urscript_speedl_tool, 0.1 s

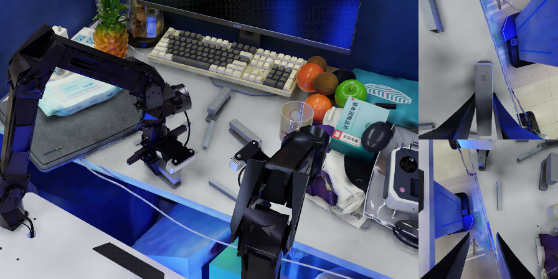R 89 924 802, -44 82 37, 66 1 75, 39. L -115 1007 967, 10 99 -12, -73 -1 -68, 27. Camera 1024, 0 69 73, 100 0 0

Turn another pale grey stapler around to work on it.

speedl(in_tool([0.000, 0.000, 0.000, 0.00, 0.00, 0.00]), a=5) # right
rq_move(139) # right
speedl(in_tool([-0.001, -0.003, -0.001, 0.00, 0.00, 0.00]), a=5) # left
rq_move(139) # left
